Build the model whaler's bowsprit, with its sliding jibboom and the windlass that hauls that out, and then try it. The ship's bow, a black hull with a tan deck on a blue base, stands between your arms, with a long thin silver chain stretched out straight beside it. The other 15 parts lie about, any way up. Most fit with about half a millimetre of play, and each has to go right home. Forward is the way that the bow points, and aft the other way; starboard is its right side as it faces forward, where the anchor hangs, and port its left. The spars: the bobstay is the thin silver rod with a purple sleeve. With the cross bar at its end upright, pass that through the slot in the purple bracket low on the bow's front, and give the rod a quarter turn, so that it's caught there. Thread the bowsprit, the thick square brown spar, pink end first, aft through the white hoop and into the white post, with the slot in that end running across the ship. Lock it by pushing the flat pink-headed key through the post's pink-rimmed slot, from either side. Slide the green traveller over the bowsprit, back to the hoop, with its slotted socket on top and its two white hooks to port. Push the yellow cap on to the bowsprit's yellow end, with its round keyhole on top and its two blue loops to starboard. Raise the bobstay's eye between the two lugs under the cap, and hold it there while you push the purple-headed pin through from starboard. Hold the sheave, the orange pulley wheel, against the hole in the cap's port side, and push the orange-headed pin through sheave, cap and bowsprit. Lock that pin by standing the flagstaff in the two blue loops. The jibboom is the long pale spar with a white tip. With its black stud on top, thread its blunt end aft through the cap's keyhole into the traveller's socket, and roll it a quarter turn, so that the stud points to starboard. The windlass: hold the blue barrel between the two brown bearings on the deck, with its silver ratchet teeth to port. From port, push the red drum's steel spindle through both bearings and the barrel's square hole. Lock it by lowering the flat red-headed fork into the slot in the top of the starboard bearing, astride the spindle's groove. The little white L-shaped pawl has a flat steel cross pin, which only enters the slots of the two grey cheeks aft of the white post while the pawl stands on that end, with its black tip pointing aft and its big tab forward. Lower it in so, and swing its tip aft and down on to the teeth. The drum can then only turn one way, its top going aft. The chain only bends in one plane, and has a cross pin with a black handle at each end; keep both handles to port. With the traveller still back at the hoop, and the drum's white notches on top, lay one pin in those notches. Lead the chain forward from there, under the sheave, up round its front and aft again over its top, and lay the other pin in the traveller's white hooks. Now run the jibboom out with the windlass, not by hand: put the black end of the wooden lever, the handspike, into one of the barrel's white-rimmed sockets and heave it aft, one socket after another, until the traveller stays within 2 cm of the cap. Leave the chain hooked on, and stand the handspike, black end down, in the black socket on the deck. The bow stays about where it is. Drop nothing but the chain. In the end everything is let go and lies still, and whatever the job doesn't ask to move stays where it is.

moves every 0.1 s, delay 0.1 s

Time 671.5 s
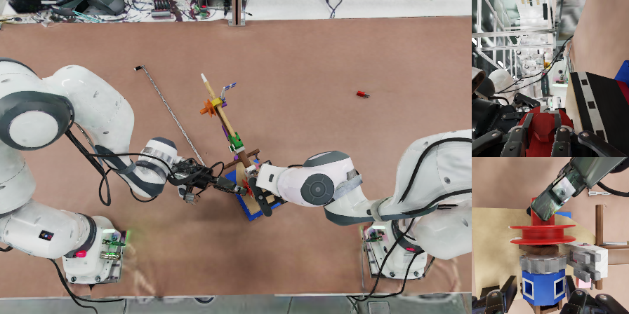C570 R525730311477592531454462580058e623592274 L509727299595505469497600508024e402612313

L500501503508501504490
L498500501507501504490
L496498500506501504490
L496498500504501502490
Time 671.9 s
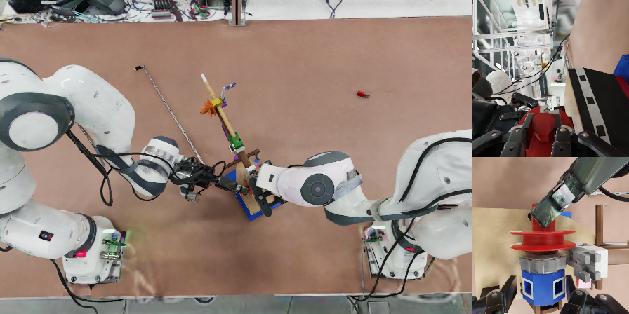C570 R525730311477592531454462580058e623592274 L510727300595507468496599511024e402612312

L496497500502501501490
L498498500501501501490
L500499501500501500490
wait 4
R501496498 L500499501500501500514
R502491496 L500499501500501500514
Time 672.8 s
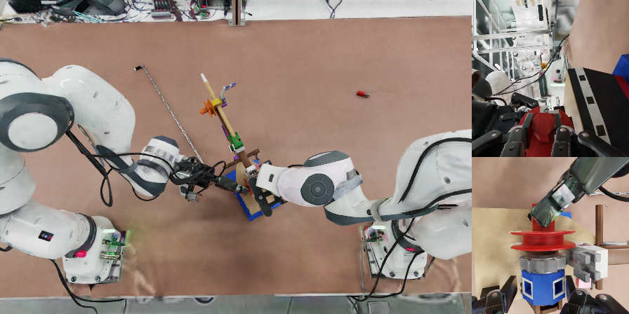C570 R525730310477593531454462580058e623592274 L510727300595507468496599511024e402611312

R503486495 L500499501500501500514
R505481497 L499500499500501501506
R507478497503498500500 L496503499506500506500
R509476498504498500500 L494503499513500511500
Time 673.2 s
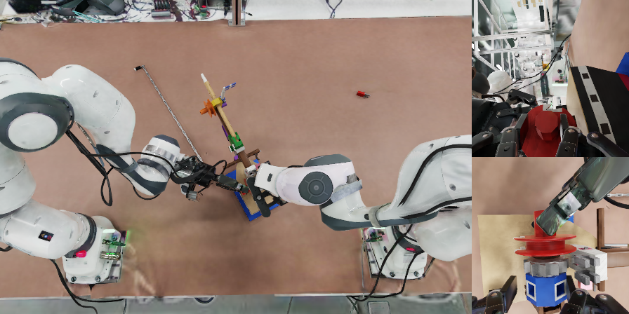C570 R525728308478594528455465582058e625592272 L511726300594506468497599511038e402611311

R513472499503504501500 L494503499519501514500
R516468500502509502500 L493500499524500515500
R521469508501515503500 L493498499526500515500
R525471516500519504500 L492497500526499514500
